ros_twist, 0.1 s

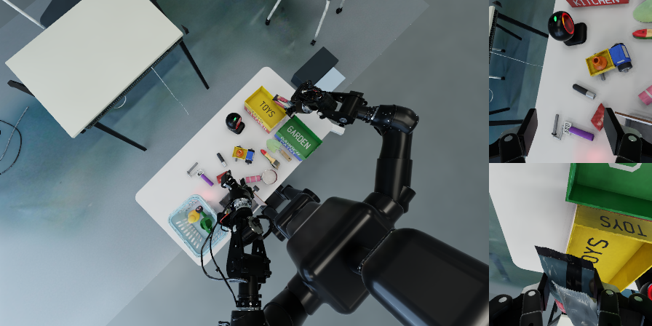R 492 -375 183, 48 -5 -88, -15 98 -13, 45. L 420 84 350, 55 -33 -77, -83 -21 -51, 70. Camera 385 66 1047, 7 -7 -100, -71 -71 0

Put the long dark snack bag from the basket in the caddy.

right_twist: {linear: {x: 0.011, y: 0.143, z: 0.055}, angular: {x: -0.18, y: -0.12, z: 0.60}}
right_gripper: {position: 0.041}
left_twist: {linear: {x: 0.122, y: 0.003, z: -0.001}, angular: {x: -0.20, y: -0.58, z: 0.16}}
left_gripper: {position: 0.071}
